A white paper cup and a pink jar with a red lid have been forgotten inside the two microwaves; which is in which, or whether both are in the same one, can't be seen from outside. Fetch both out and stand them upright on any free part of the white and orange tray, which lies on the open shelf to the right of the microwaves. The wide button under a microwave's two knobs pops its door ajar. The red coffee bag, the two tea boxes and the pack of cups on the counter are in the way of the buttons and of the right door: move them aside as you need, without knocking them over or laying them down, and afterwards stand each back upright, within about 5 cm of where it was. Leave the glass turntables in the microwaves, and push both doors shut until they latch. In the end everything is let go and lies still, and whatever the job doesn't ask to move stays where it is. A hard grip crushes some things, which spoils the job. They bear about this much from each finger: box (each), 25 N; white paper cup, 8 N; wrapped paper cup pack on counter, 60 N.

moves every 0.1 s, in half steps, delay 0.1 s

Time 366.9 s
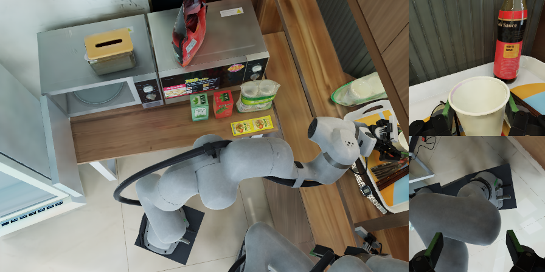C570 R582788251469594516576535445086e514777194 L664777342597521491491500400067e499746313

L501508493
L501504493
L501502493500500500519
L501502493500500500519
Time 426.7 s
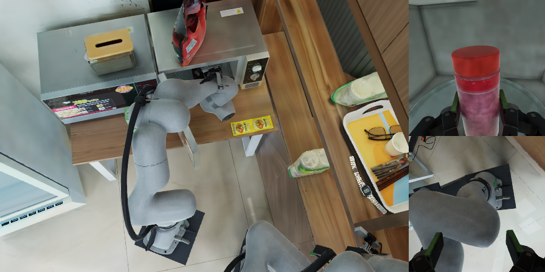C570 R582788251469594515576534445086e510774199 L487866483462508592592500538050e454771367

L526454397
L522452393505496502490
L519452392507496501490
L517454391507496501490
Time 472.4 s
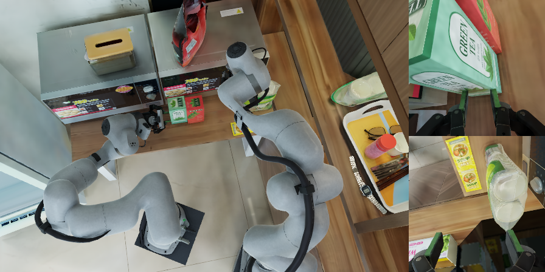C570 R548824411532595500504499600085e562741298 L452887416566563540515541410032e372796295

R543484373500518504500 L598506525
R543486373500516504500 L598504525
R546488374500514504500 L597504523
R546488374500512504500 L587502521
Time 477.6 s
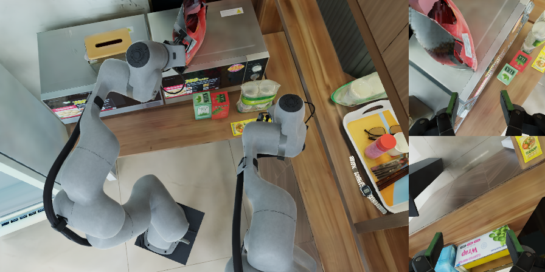C570 R568812352516599494532501595085e531735239 L468777428522584549574519435060e413741284

L490376538497466508500
L489390535500472504500
L490388543500470504500
L489388548500466504500
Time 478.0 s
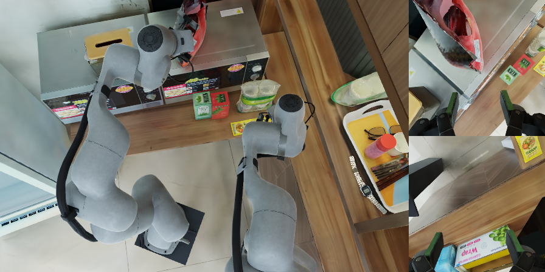C570 R568812352516599494532501595085e531735239 L470767431513587548580520443060e422736289

L486384552500464504500
L490386568504464503500
L490392583505464502500
L488412569507472501500
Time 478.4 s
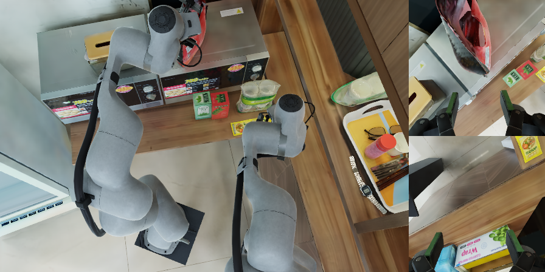C570 R568812352516599494532501595085e531735239 L471757437504588547587521454060e432732296

L484428580509476500500
L482438585510480497500
L480446598512482494500
L482448606515486495500
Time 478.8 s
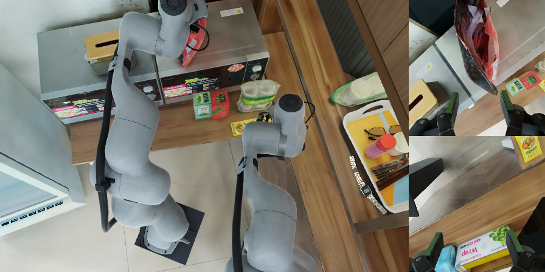C570 R568812352516599494532501595085e531735239 L472754447498588547590521463060e443731305

L486450610518490495500
L490450604521494496500
L489446589520496499500
L487444576520496499500
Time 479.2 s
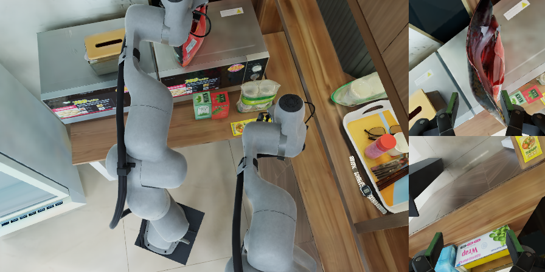C570 R568812352516599494532501595085e531735239 L473756459499588548593519467060e452731313

L483442564518498500500
L480440557518498500500
L478440549518498500500
L477440543518498500500
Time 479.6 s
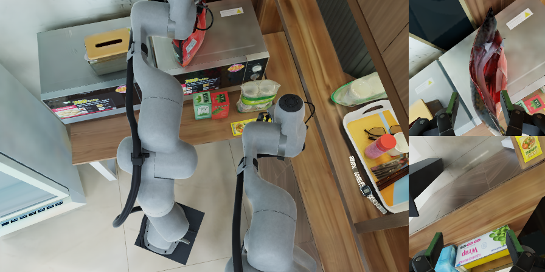C570 R568812352516599494532501595085e531735239 L475757468499586551593520469060e460733320

L479440533515498499500
L478440531515500499500
L480438530515500499500
L478440531515500499500
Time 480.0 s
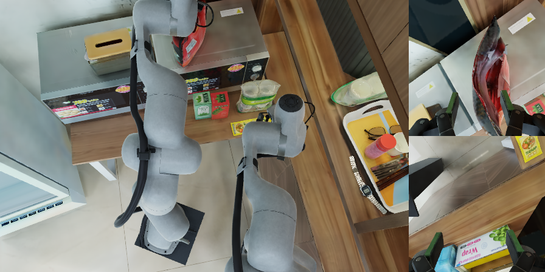C570 R568812352516599494532501595085e531735239 L475757472499586551593520469060e462735323

L479440529515500499500
L478440522515500499500
L478438518516498501500
L478436514515498499500
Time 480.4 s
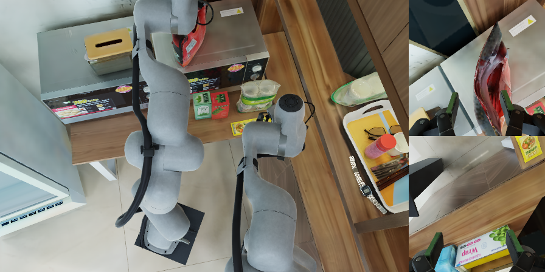C570 R568812352516599494532501595085e531735239 L475758474499586552593520469060e464736325

L479436511515500499500
L478436509515500499500
L480446505511500499500
L488464499506500499500
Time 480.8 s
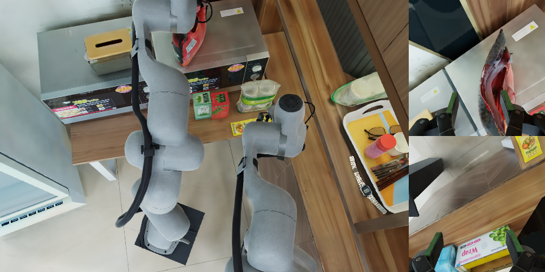C570 R568812352516599494532501595085e531735239 L473753476498583556593521471060e464736325

L496482496
L500496496
L502504495
L503506496
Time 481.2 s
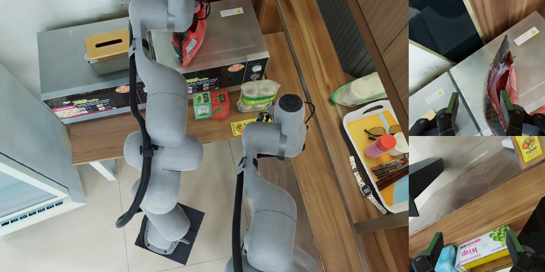C570 R568812352516599494532501595085e531735239 L472749476498582558593522472060e463736325

L503506496
L503506496
L503506496
L503506496
L503506496
L503506496
L503504496
L501502497
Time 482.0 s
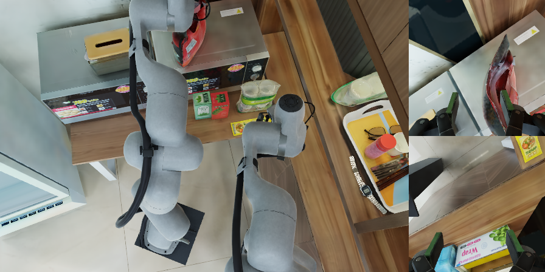C570 R568812352516599494532501595085e531735239 L472750476498582557593522471060e463736325

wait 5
L506500495500504500500
L512502494500508500500
L518512495500512500500
L521520498500514500500
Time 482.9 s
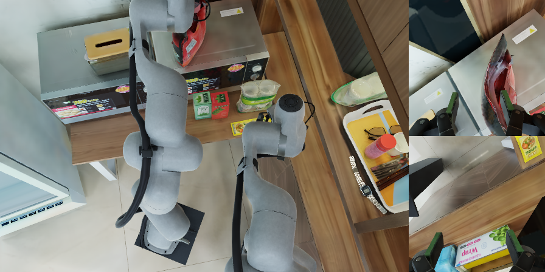C570 R568812352516599494532500595085e531735239 L473750475500582557593522469060e463735324

L517536507502512499500
L511548517504508498500
L505554522504504498500
L501554524
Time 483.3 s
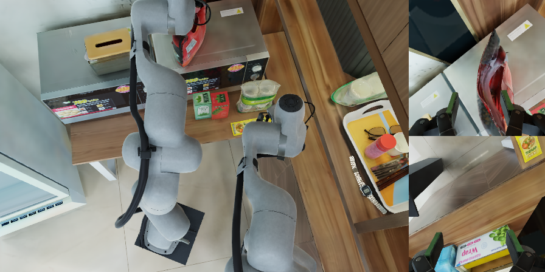C570 R568812352516599494532500595085e531735239 L475755475502583556591522464060e463735324

L498542523
L498530523506500499500
L499516521506500499500
L500506518506500499500
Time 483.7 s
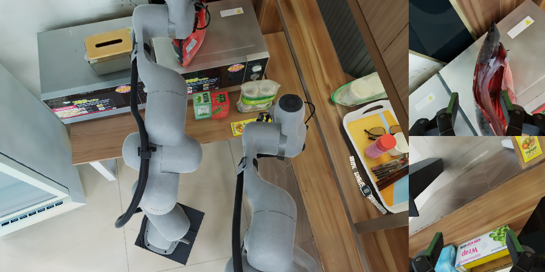C570 R568812352516599494532500595085e531735239 L475762476503583555591521464060e463735324

L499500516506500499460
L499496516506500499460
L499496516506500499460
L498496514506500499460
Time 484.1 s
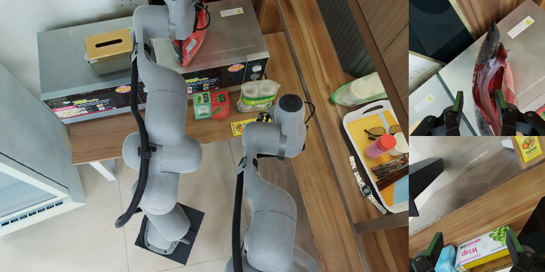C570 R568812352516599494532500595085e531735239 L475763477503583555591521463041e463735324

L497498513504500500463
L496500509503500501473
L496500506501500502483
L498502505500500500491
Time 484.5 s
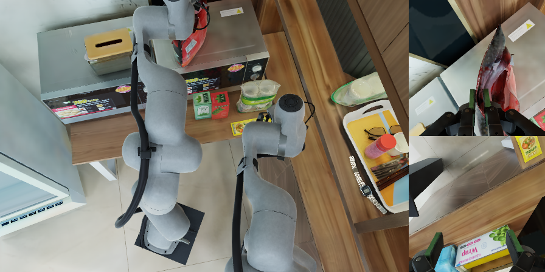C570 R568812352516599494532500595085e531735239 L475762478504582557591522463009e463735324

L497502504500498500492
L497502504500498500492
L499502503500498500492
L499502503
L499502503
L499502503
L499502503
L499492503
L499484503
L498462496500500500492
L499440489500504500492
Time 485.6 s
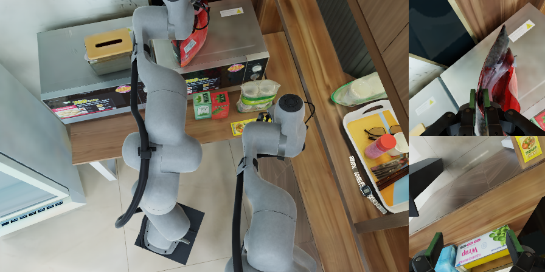C570 R568812352516599494532500595085e531735239 L475762478504582557591521463009e463735324

L496426466498512501492
L494412443501522502492
L490416418501528502492
L487424395500534500492
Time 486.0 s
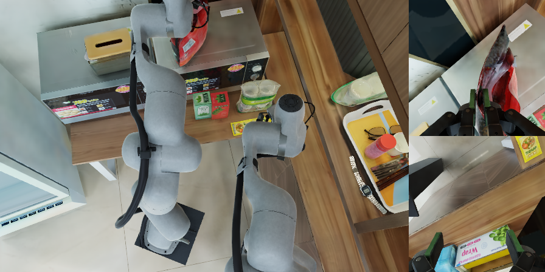C570 R568812352516599494532500595085e531735239 L474758477506582557589522460009e461735323

L487440377500538500492
L490458364499540498492
L490474360499542498492
L491484357499544498492
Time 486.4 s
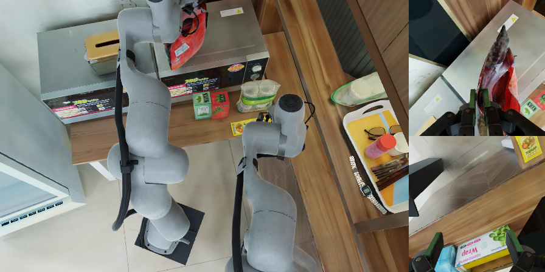C570 R568812352516599494532500595085e531735239 L471752465513582556583522449009e452732314

L493488358500544500492
L492496360502546499492
L491500363502546499492
L489504367504546498492e394526401
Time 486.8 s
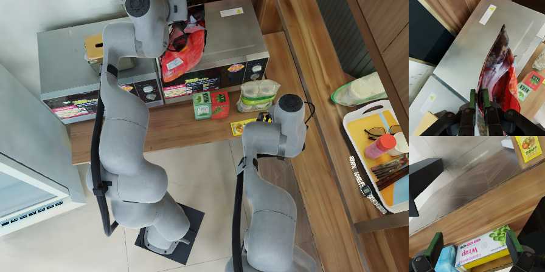C570 R568812352516599494532500595085e531735239 L469753450523583552573521435009e438731302

L487514372504546500492e399532406
L483522377504546500492
L482528384503544501492
L477538393503542501492
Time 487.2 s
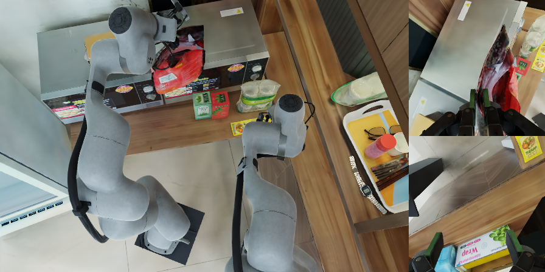C570 R568812352516599494532501595085e531735239 L467758436533582546559520422009e427734291

L475546403505540502492
L472552413505538502492
L470560428505534502492
L468566438504530500492
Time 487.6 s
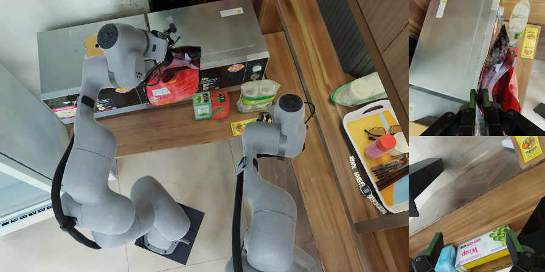C570 R568812352516599494532501595086e531735239 L463767425540583539545519413009e418738284

L471568447505528502492
L472570458507524501492
L473570469509522500492
L475568477509520500492
